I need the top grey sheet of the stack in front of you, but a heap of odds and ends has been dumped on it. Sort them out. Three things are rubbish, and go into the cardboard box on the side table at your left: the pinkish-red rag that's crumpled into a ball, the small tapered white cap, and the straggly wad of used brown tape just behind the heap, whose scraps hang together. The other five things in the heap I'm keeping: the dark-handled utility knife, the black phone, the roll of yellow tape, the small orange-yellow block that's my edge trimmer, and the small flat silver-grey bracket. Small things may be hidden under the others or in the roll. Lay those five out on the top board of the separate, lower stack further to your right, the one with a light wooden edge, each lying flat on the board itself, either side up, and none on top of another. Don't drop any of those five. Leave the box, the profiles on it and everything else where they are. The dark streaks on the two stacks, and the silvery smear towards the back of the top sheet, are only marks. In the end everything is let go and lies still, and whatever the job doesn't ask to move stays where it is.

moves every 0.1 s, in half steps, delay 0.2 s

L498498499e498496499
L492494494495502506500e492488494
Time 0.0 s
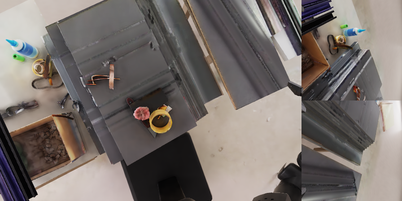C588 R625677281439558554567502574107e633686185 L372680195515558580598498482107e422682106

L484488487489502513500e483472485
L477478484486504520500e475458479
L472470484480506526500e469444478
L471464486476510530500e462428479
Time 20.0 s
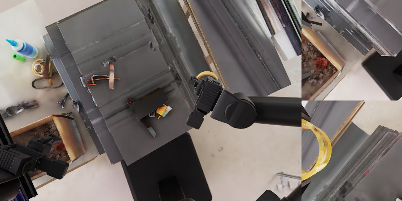C588 R562708272524593529409510541087e624624232 L418706213512599495463500407070e398644132

R687520538502546505490e566508430
R676532514499546511490e562522430
R656548493495542515490e554536433
R631564480496538518490e544548439
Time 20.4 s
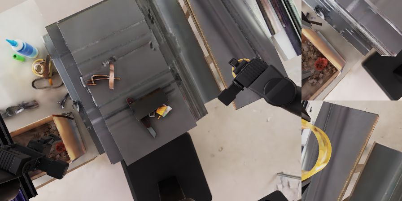C588 R604712284531593520429509570087e640624217 L418706213512599495463500407070e398644132

R601580468494534521490e534558445
R572590460492530525490e525566454
R543596459491526527490e513566464
R524602452488520523490e507564472
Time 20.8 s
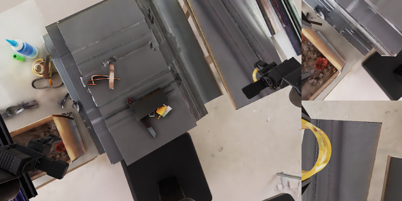C588 R628726280521597509447504585087e648633206 L418706213512599495463500407070e398644132

R504606446487514521490e500582473
R483616445487514525490e498604468
R469624442487512527490e494622463
R459622444487510527490e492636458
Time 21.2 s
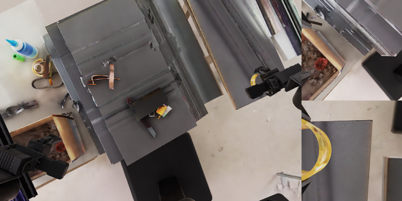C588 R631739275508600504457500590087e649638204 L418706213512599495463500407070e398644132

R454614445487508527490e492640453
R455600451488508523490e493638447
R466580456491508518490e496628442
R479558461492508512490e501612440
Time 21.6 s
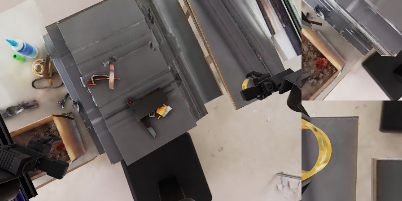C588 R626751271498600500459499591087e647643207 L418706213512599495463500407070e398644132

R494542468494506508490e503594441
R505530471496506504490e504574446
R516520477496508503490e504552455
R513510484e503530472
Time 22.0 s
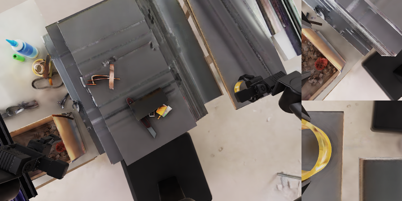C588 R621758268492600498459499591087e646652205 L418706213512599495463500407070e398644132

R502502496e499522484
Re499522484
Re499522484
R500502500
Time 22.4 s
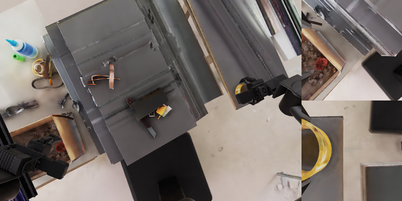C588 R622760266491600496462500593087e647655202 L418706213512599495463500407070e398644132

R500506500
R500510500
R500510500
R500510500e496492513
R500510500e496488518
R504504504
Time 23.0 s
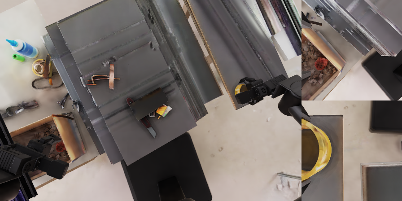C588 R622761266491600496462500593087e646656201 L418706213512599495463500407070e398644132

R500500500
R500500500
hold
hold
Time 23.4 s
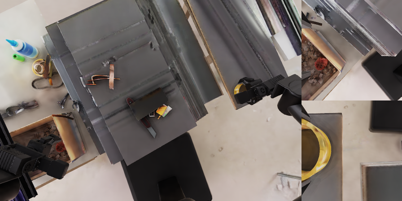C588 R622762266491600497462500593087e646655204 L418706213512599495463500407070e398644132

R500500500500500500515
R500500500500500500515
R500500500500500500512
hold
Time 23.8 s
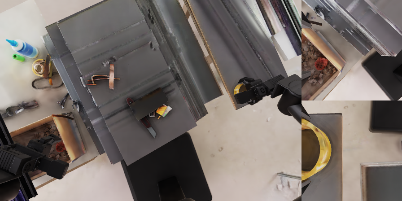C588 R622762266491600497462500593093e646654204 L418706213512599495463500407070e398644132

hold
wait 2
R500476500
R500452500
R496422500501496498494
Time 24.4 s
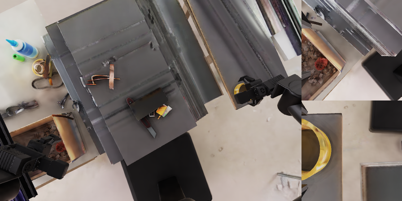C588 R622762266491600496462500593101e646653204 L418706213512599495463500407070e398644132

R486406497501492498494
R462408496501484498500
R440420495502476496500
R423426493503472499500
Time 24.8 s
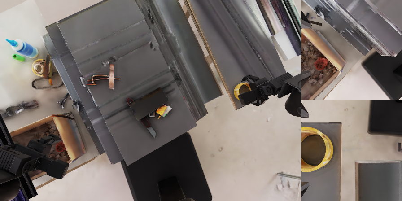C588 R619747265491600496459500591096e649642203 L418706213512599495463500407070e398644132

R422426495504472500500
R424428496505474498500
R424428496504474497500
R422426495504472497500
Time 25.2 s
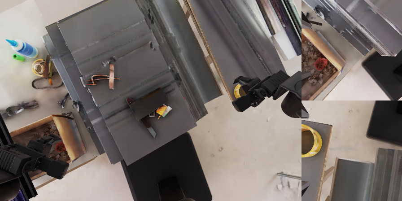C588 R607734263493600495444500583095e650636203 L418706213512599495463500407070e398644132

R419426497504472500500
R417428496506472501500
R417428496506472501500
R447456498504484502500e488504519
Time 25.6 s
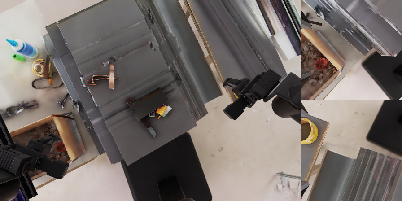C588 R590718261498600495428502569095e649638205 L418706213512599495463500407070e398644132

R478482504503494504500e497486510
R502492505
R502494505
hold
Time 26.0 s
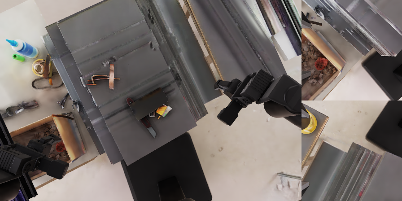C588 R582711260497600496421500562095e647641207 L418706213512599495463500407070e398644132

hold
R493502501499502502500e499502502
R467508504496508509500e492516512
R430516505490512520500e478534527
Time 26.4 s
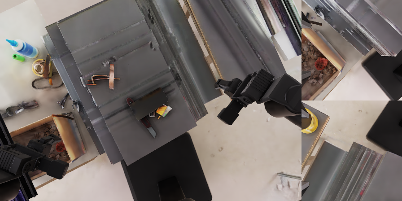C588 R582711261497600497421500562095e646641208 L418706213512599495463500407070e398644132

R394520505487516527500e463548542
R366522504481518529500e447554556
R342518499478516527500e427554571
R326512494476514521500e408544581
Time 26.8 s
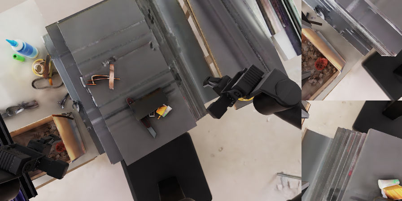C588 R570713262485599491428495569095e643646212 L418706213512599495463500407070e398644132

R318506483476510513500e389528588
R326504473479506503500e373508589
R340502467484504492500e365486582
R365502466491502482500e359464572
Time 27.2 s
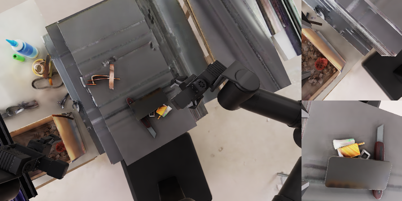C588 R532718259468591475439500579095e622655229 L418706213512599495463500407070e398644132

R391500468500502473500e360448557
R424500478508502466500e365436542
R449498486513502464500e377430526
R471496499517502466500e393432513
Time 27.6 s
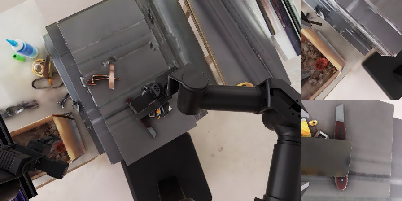C588 R507719252480593470443514581095e595649243 L418706213512599495463500407070e398644132

R487494509519502471500e415440504
R497494514518502478500e438454498
R501494512512502486500e463472497
R501496507505500494500e483486498
